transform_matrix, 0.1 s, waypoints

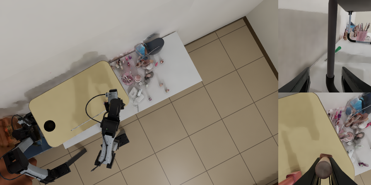R 288 -434 357, 63 -22 -74, -31 -95 2, 15. L 459 118 123, 47 -88 4, -88 -47 1, 49. Camera 161 -524 1466, 8 -5 -100, -44 -90 1
right matrix: 0.709 -0.313 0.632 0.288 -0.223 -0.950 -0.221 -0.434 0.669 0.016 -0.743 0.357; gripper: 0.015
left matrix: -0.010 -0.884 0.467 0.459 0.043 -0.467 -0.883 0.118 0.999 0.011 0.043 0.123; gripper: 0.049

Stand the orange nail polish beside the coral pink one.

right matrix: 0.722 -0.270 0.637 0.282 -0.201 -0.963 -0.181 -0.403 0.662 0.003 -0.750 0.356; gripper: 0.000
left matrix: -0.008 -0.887 0.463 0.459 0.045 -0.462 -0.886 0.118 0.999 0.014 0.043 0.124; gripper: 0.050
